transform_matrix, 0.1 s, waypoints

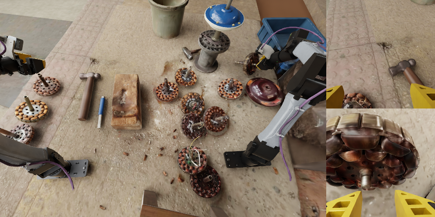R 505 -603 94, 53 13 -84, 70 -61 35, 32. L 430 509 228, 78 -36 -51, -41 -91 1, 69. Camera -82 -3 716, 45 -4 -89, -6 -100 2
right matrix: 0.470 0.704 0.532 0.505 0.778 -0.615 0.126 -0.603 0.416 0.355 -0.838 0.094; gripper: 0.032
left matrix: 0.467 -0.412 0.782 0.430 -0.198 -0.911 -0.362 0.509 0.862 0.014 -0.507 0.228; gripper: 0.069

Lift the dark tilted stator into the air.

right matrix: 0.465 0.722 0.512 0.507 0.780 -0.607 0.148 -0.592 0.418 0.331 -0.846 0.076
left matrix: 0.472 -0.413 0.779 0.429 -0.208 -0.911 -0.357 0.509 0.857 0.007 -0.516 0.228; gripper: 0.070
